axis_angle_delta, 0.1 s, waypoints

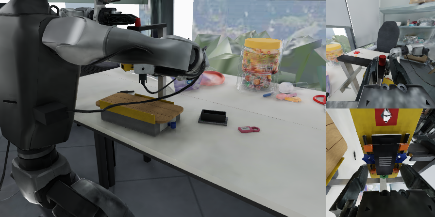R 280 -60 202, 22 98 2, 1 -2 100, 64. L 247 -54 306, 35 -94 1, -94 -35 2, 23. Camera -289 -607 359, 71 59 -38, 64 -77 0

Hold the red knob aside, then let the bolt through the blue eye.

right position: -0.1 0.2 -0.2; rotation: -0.75 0.23 0.62 0.5; gripper: 2.3
left position: 0.2 -0.3 -0.2; rotation: 0.88 0.09 -0.46 0.5; gripper: 1.2
